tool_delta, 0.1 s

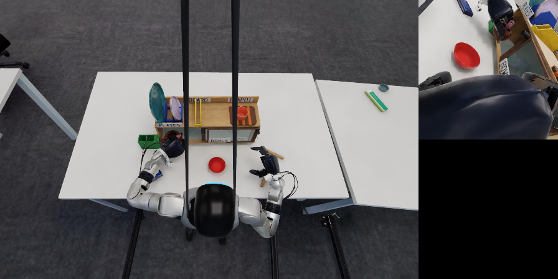R 207 902 370, -90 34 28, -1 -65 76, 94, tips -24 27 117, -28 136 118, -53 46 56. L -160 986 490, -21 68 71, 96 0 29, 78, tips 15 39 124, 19 135 123, 51 52 62. Camera 1049, 2 89 46, 100 -2 0

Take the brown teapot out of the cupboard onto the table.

R500500500 L497503483497503499456i500500500
